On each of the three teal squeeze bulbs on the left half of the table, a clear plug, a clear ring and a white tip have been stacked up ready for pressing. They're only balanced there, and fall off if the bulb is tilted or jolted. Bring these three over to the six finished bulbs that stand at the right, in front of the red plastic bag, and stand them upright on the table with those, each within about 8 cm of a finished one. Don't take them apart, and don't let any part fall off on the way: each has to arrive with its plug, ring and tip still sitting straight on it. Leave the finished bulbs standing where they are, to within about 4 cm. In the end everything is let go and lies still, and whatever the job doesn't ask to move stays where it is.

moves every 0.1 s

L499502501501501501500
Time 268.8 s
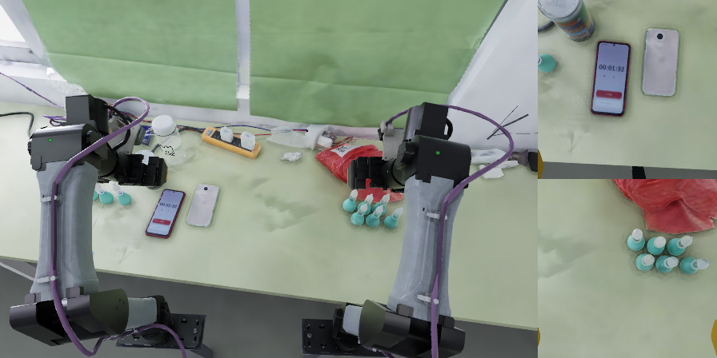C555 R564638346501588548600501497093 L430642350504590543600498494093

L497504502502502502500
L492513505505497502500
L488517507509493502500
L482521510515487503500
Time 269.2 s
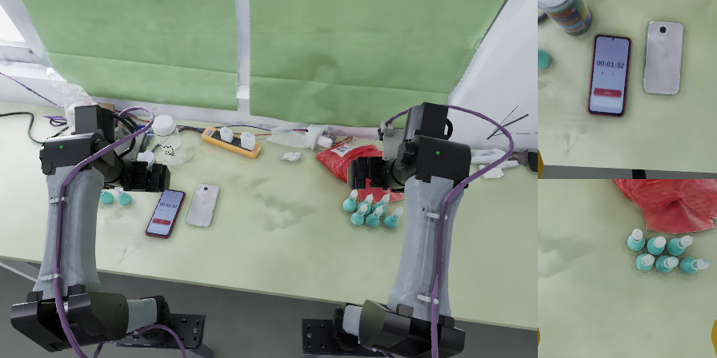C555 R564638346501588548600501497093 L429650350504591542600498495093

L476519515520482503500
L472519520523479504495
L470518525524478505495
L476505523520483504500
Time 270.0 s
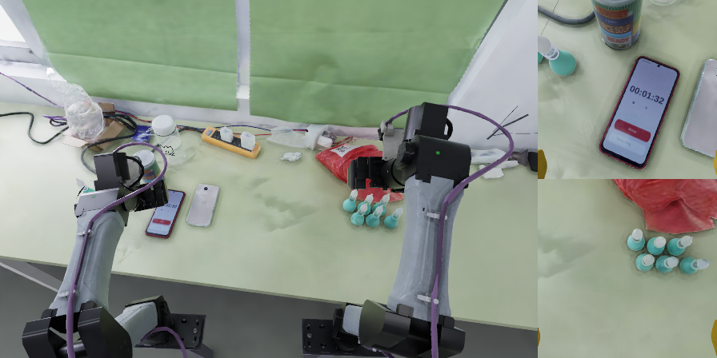C555 R564638346501588548600501497093 L419672355484579559597501525089

L472503522522481508500
L477500517519484507500
L476502518520483507495
L473502522522481509495
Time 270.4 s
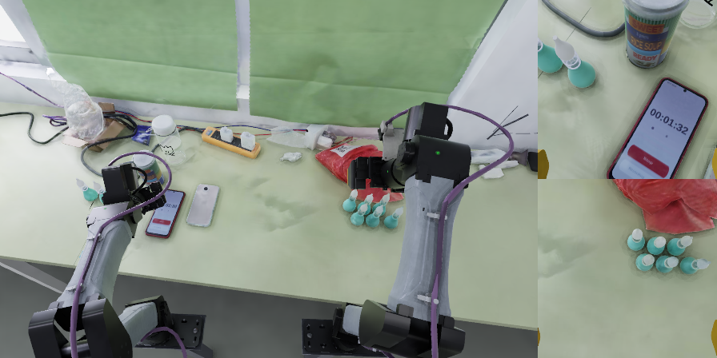C555 R564638346501588548600501497093 L413679358471571564592503539086

L478501518519485507500
L477507519518484508500
L475507522520482510500
L480504519517485508500
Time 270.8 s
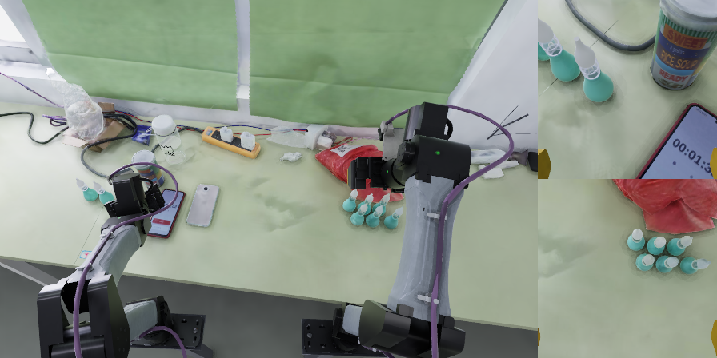C555 R564638346501588548600501497093 L407688361458563565586505551085

L478506517517484509500
L475500519520483510500
L477503517519485510500
L479503514516487508500
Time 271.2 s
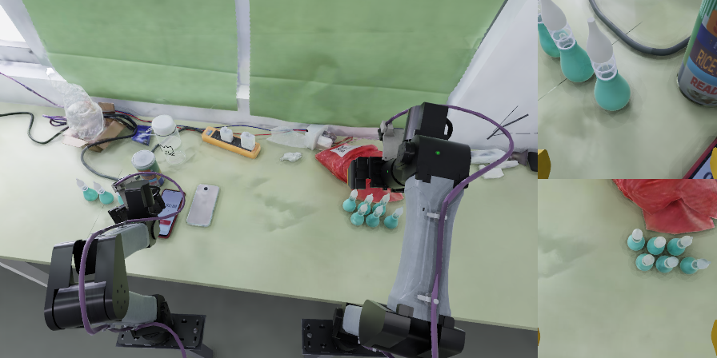C555 R564638346501588548600501497093 L402697364445555563578507562085

L481495514516490507500
L482492513515492506500
L483495509513493505500
L486497506511493504500
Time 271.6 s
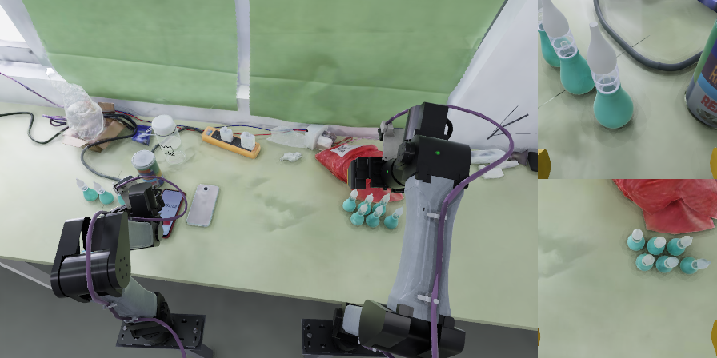C555 R564638346501588548600501497093 L399699368441548565575505566085

L485496504509493504500
L487494503508494503500
L487495501507495503500
L487497501506495502500
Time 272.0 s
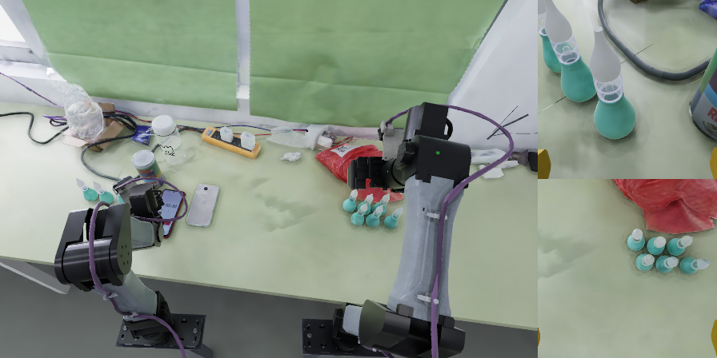C555 R564638346501588548600501497093 L398700369438544565574503567085

L486501500504496502500
L488501499504496502500
L490498500504497502500
L493495500504498502500
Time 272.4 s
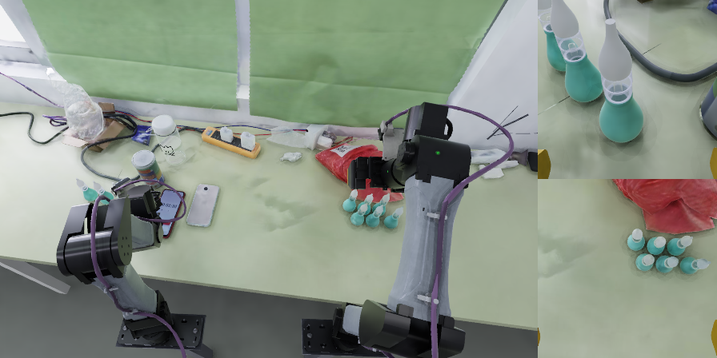C555 R564638346501588548600501497093 L396702369437543564572503569085

L494495500503498502500
L494496499502498501500
L495497499502498501500
L495497499502498501500
L495497499
L495497499
L495497499
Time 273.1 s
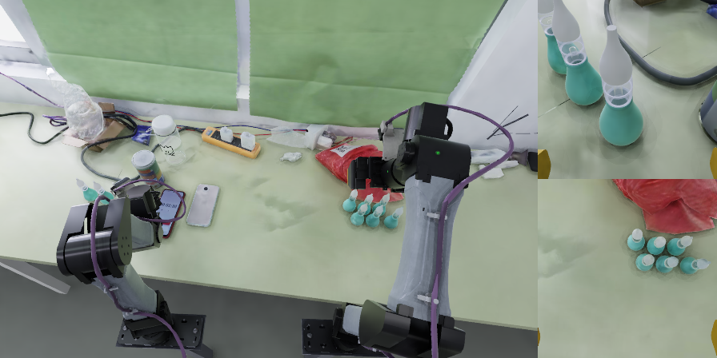C555 R564638346501588548600501497093 L395701369437542565572502569085

L495497499
L496498499
L498499499
hold
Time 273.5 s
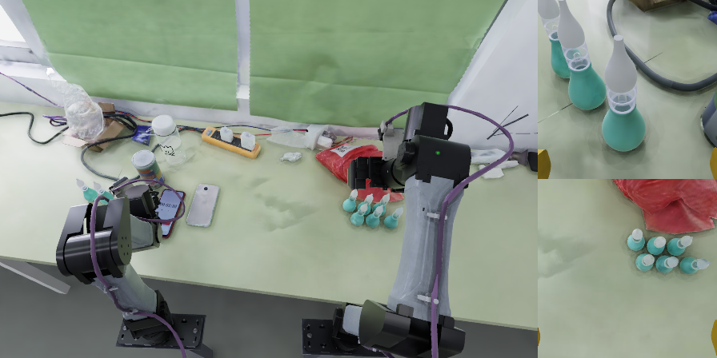C555 R564638346501588548600501497093 L395700369436541565572501570085

L499501499
hold
L499501499
L499501498
L499501499
L499501499
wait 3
L493505503
L487510508
L482514513
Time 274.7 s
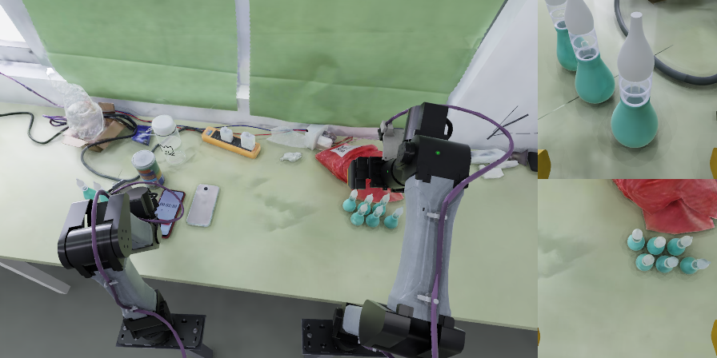C555 R564638346501588548600501497093 L392705368434543562569503572085

L483509520
L487502525505504501500
L492498525505505501500
L495498522505505501500
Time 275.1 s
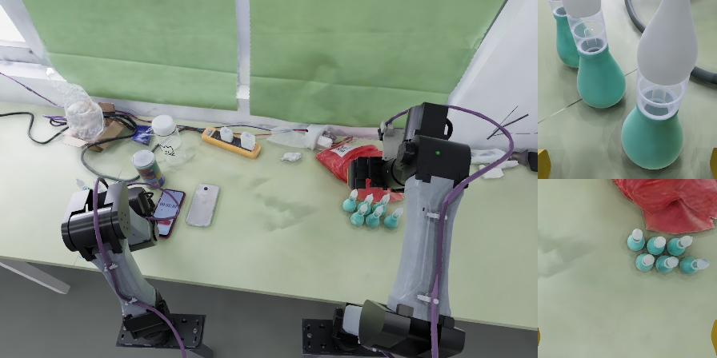C555 R564638346501588548600501497093 L387710371433543560568504573085

L496498520504505501500
L497499518504505501500
L498498517503504500500
L499498516503504500500
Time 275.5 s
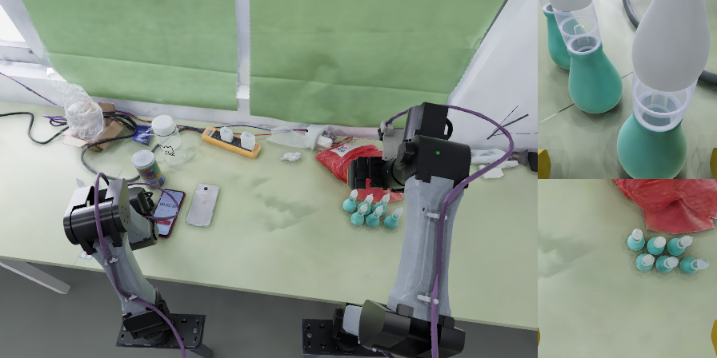C555 R564638346501588548600501497093 L385711373433542560568504573085

L499499516503504500500
L499501514503504500500
L500500513503504500495
L500496513503504500495
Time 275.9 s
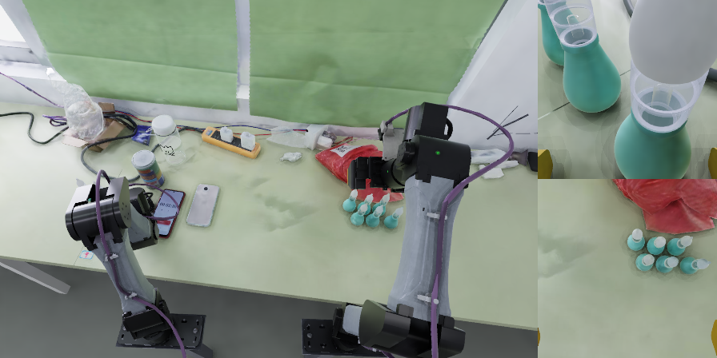C555 R564638346501588548600501497093 L385713373432542560568504573081

L501493513503505500494
L501493513503505500494
L501494512503504500494
L501494512503504500494
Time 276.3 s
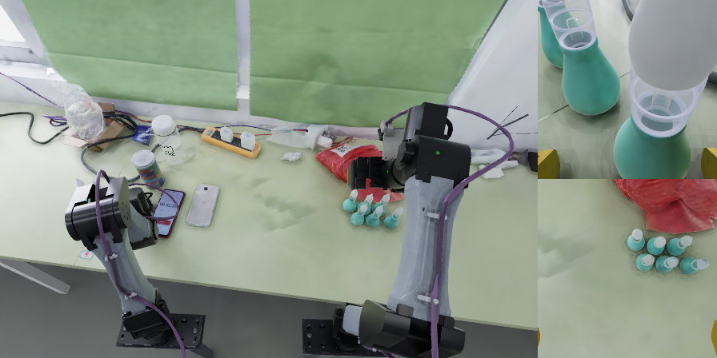C555 R564638346501588548600501497093 L385713373433542561568503573074

L502494512503504500494
L502494512502504500494
L502495512502504500494
L502495512502504500494
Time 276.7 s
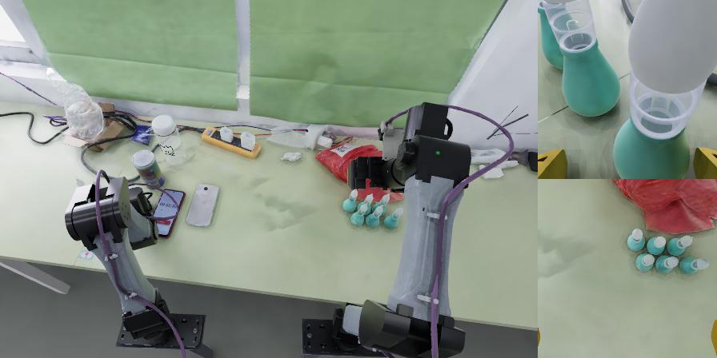C555 R564638346501588548600501497093 L385713373433542561568503573066

L502495512502504500494
L502495512502504500494
L502495512502504500494
L502496510502504500494
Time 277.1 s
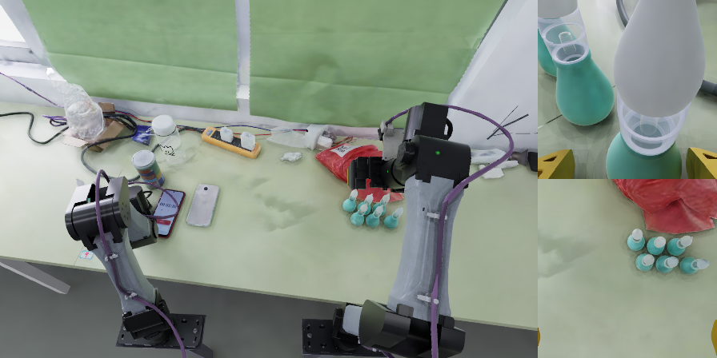C555 R564638346501588548600501497093 L385712375433541563569502572056

L502499506501503499495
L502500503
L501500502
hold
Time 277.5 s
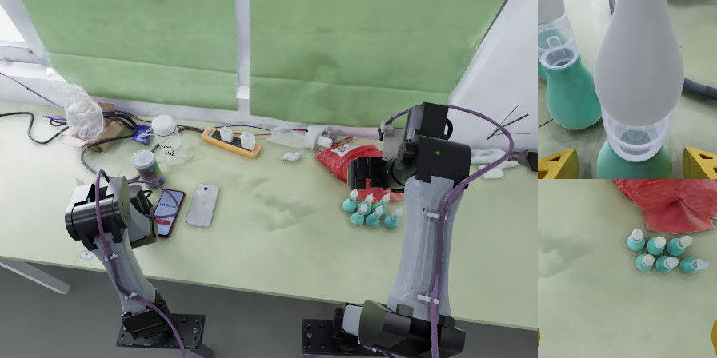C555 R564638346501588548600501497093 L385712376435541564570502571053

hold
hold
hold
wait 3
L500500500500500500495
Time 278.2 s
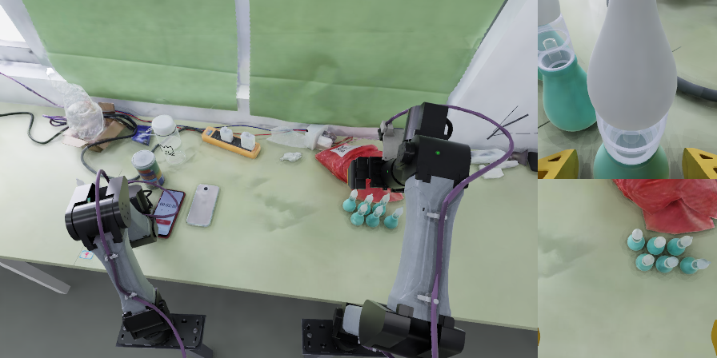C555 R564638346501588548600501497093 L385712377435541564571501571053

L500500500500500500495
L500500500500500500495
L500500500500500500495
L500500500500500500495
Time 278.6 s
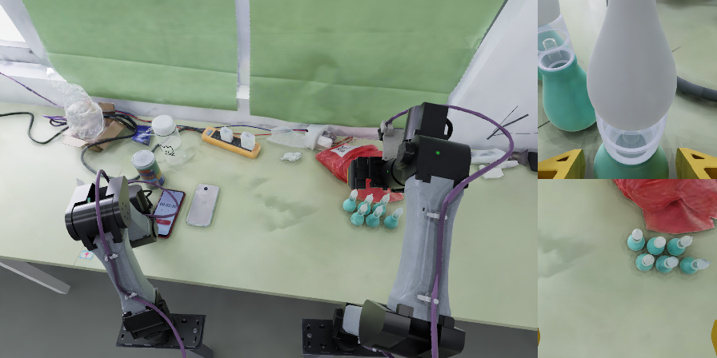C555 R564638346501588548600501497093 L385712377435541564571501571045

L500500500500500500495
L500500500500500500495
L500500500500500500495
L500500500500500500495
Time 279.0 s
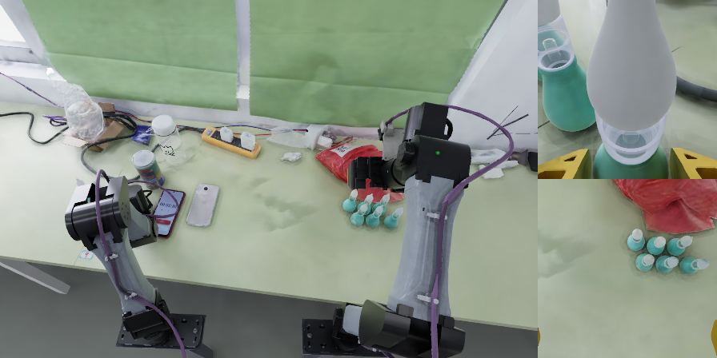C555 R564638346501588548600501497093 L385712377435541564571501570039

L500500500500500500495
L500500500500500500495
L500500500500500500495
L500497500500500500508
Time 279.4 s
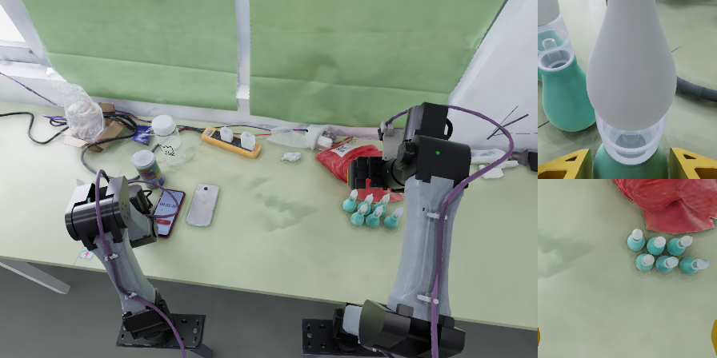C555 R564638346501588548600501497093 L385712377435541565571501570038

L500494500
L502485498
L505476498
L518470495500504500500
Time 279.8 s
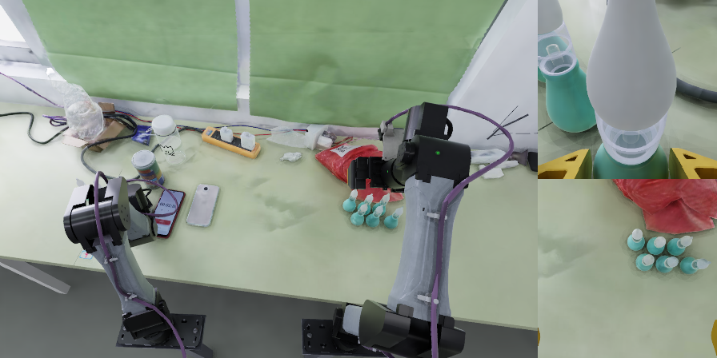C555 R564638346501588548600501497093 L385709377435541564571501570038

L531468493501508500500
L531480490500507500500
L539492490498510499500
L543497490497512499500
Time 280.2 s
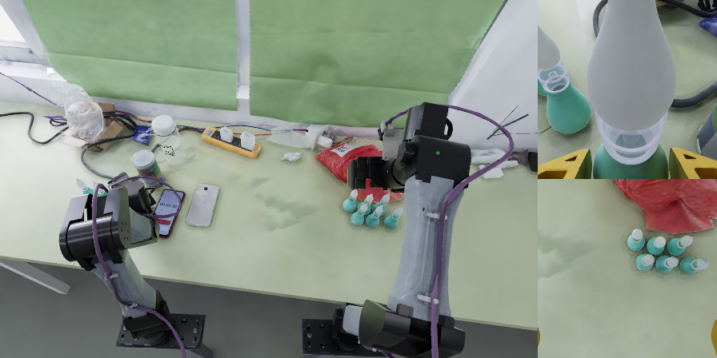C555 R564638346501588548600501497093 L393702375440540569576500565038

L547496488497513500500
L549492490499514500500
L549492491500514501500
L547495490500514500500
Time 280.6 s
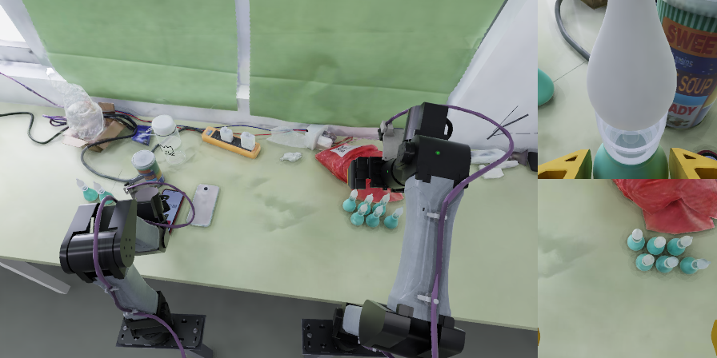C555 R564638346501588548600501497093 L408701372450541577584501554038

L548496489500514500500
L548495489500514501500
L547494489500513501500
L546495489500513501500
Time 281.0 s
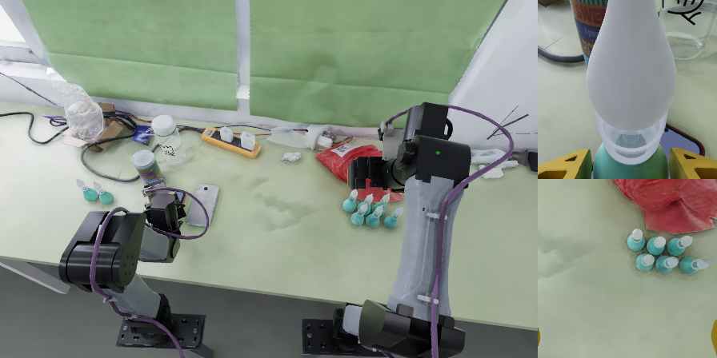C555 R564638346501588548600501497093 L421700371462541583591501541038

L545497487500512500500
L542498486500511500500
L542499485499511501500
L540498485500510501500
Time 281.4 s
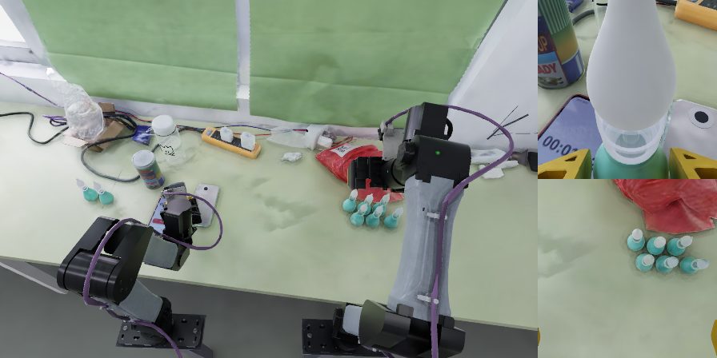C555 R564638346501588548600501497093 L439699369479541589597501523038

L538498485500509501500
L537499484500508500500
L537499484500508500500
L535498484500507500500
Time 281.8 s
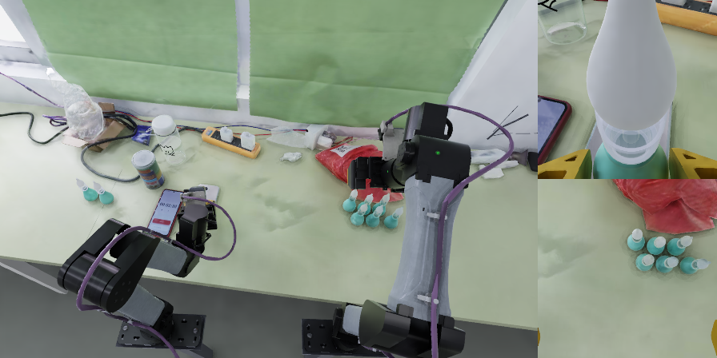C555 R564638346501588548600501497093 L452699366491541591600501510038

L535498485500508500500
L535498486501508500500
L535496488501507500500
L537496490502508499500
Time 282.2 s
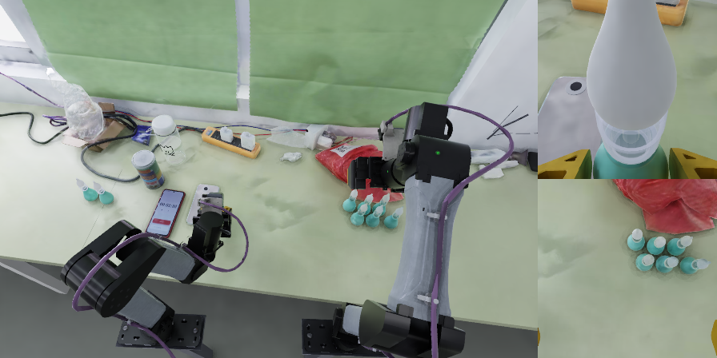C555 R564638346501588548600501497093 L467700362505542591600502494038

L539496492501508499500
L538497493501507499500
L540498493501508500500
L540500492500508500500
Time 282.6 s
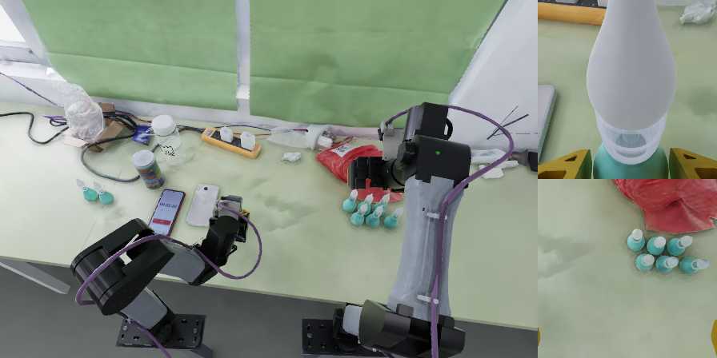C555 R564638346501588548600501497093 L482699359518541590598501480038

L538500492500508500500
L539499492501508500500
L540500492500508500500
L540501492500509501500
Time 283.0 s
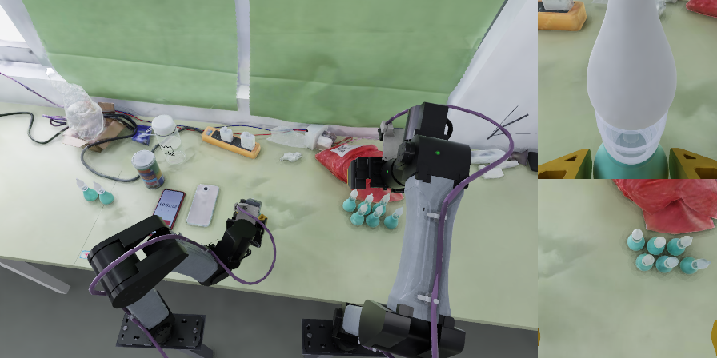C555 R564638346501588548600501497093 L494699357527541587595501470038

L541500492500509500500
L542501491500510501500
L542503490500511501500
L544504489500512501500
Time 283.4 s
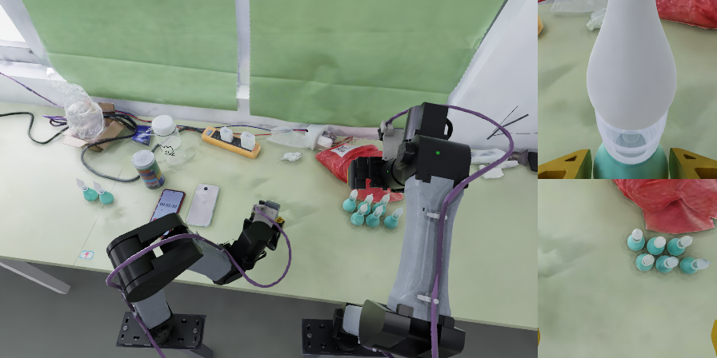C555 R564638346501588548600501497093 L507698355536540584592500461038

L545504488500513502500
L546502488500514501500
L548501488500514501500
L548503487500514502500
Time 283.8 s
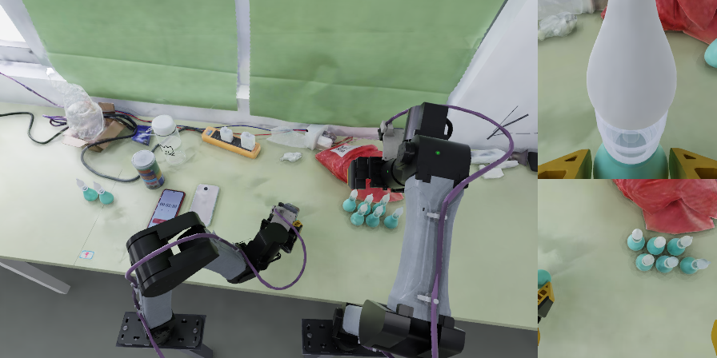C555 R564638346501588548600501497093 L522699353548539579586500449038

L547505486499514503500
L546506485499515503500
L546506485499515503500
L545507485499515503500
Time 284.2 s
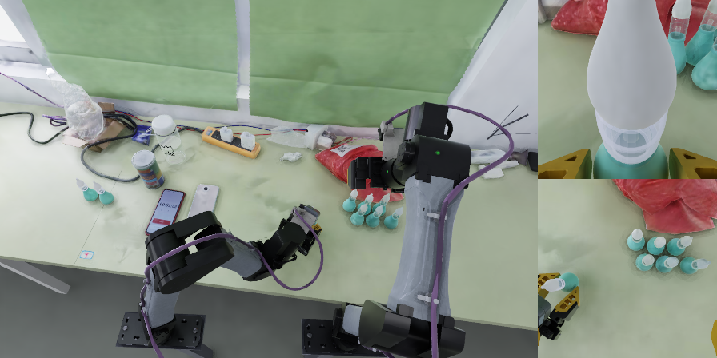C555 R564638346501588548600501497093 L535699351556539573579499439038

L547508484499515503500
L548509483499515503500
L547509484499515503500
L547510483499515503500
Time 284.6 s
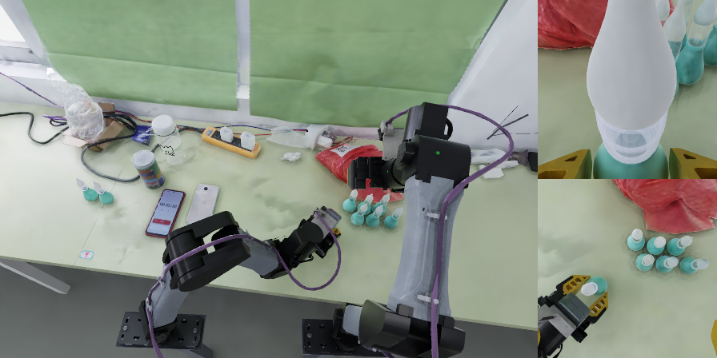C555 R564638346501588548600501497093 L551700348566539564570499428038

L546511483500515503500
L545512483500515503500
L541516484499514504500
L536517486499512504500
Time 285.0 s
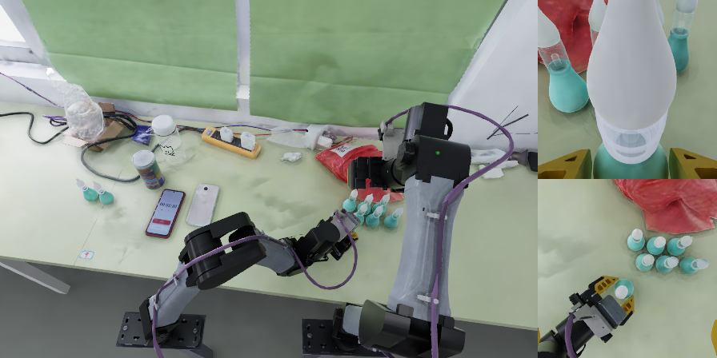C555 R564638346501588548600501497093 L564702346573539556561499421038

L531517487499510503500
L525516487499509503500
L518518487500507503500
L513517488500505503500
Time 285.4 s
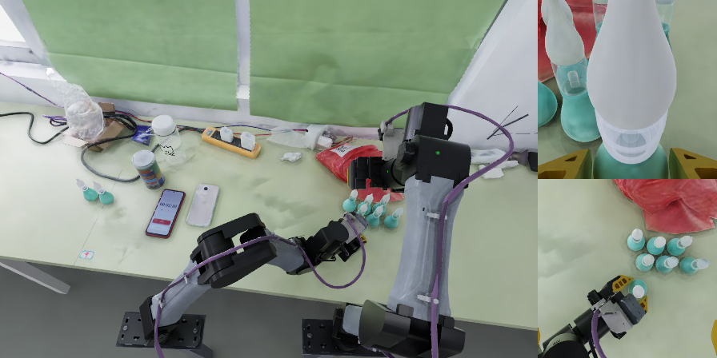C555 R564638346501588548600501497093 L570705346576540552556500417038

L510517489500504502500
L510514490500504501500
L510511491500504500500
L510506491501503500500
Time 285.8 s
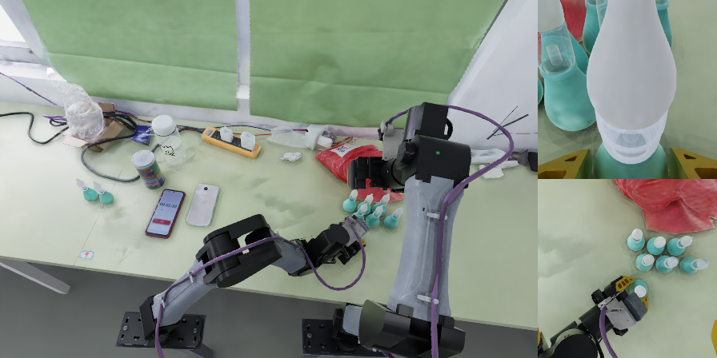C555 R564638346501588548600501497093 L571711345575542550555500417038

L509505492501503499500
L508505492501503499500
L508505491501503499500
L508502492501503498500
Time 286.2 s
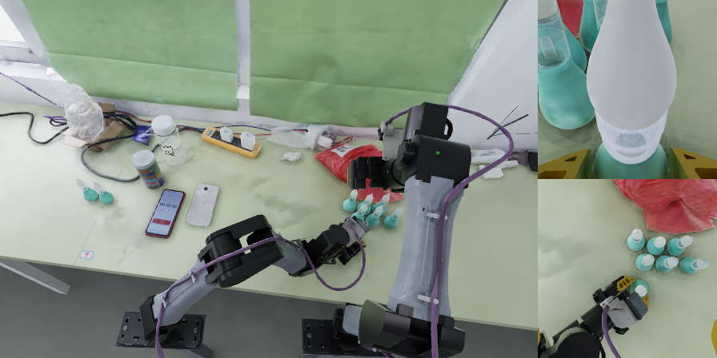C555 R564638346501588548600501497093 L572712345576543550555500416038

L508502492501503499500
L507502491501503499500
L507502491501503499500
L506502491
L507502491
L506502491
L507502491
L507502491
L506502491
L506502491
L507502491
L506502491
L506502491
L507502491
L506502491
L506502492
L507502491
L507502491
L506502491
L506502491
L506502491
L507502491
L506502491
